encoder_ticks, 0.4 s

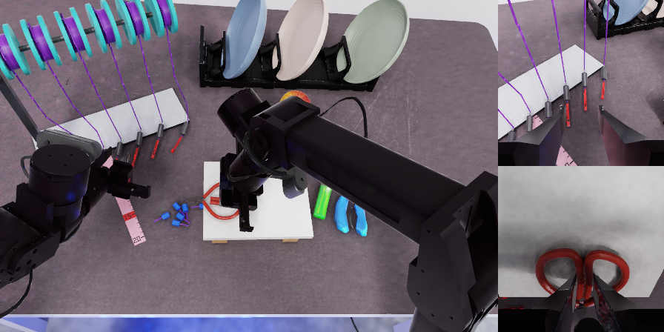R joints 35 110 86 -53 -16 126, 305 -32 84, -1 35 -94, -100 -3 0, 14. L joints -31 75 40 3 -14 -9, 348 143 147, 83 -23 -51, -26 -96 0, 31. Camera 8 -19 712, 50 -8 -86, -3 -100 8
2441,3304,3022,1447,1867,3479,14,1696,2902,2500,2085,1884,1951,31

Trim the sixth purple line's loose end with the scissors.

2441,3304,3022,1447,1867,3479,0,1695,2893,2500,2068,1884,1952,32
